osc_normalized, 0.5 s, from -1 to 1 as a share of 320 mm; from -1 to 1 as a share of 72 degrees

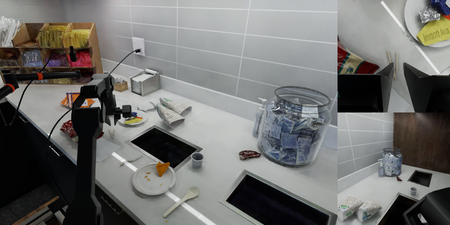R 337 431 55, 18 24 -95, 81 -59 0, 17. Camera -63 -350 567, 61 63 -48, 71 -70 -1

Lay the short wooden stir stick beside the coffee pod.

[0.027, 0.034, -0.104, 0.013, -0.010, 0.003, 0.58]
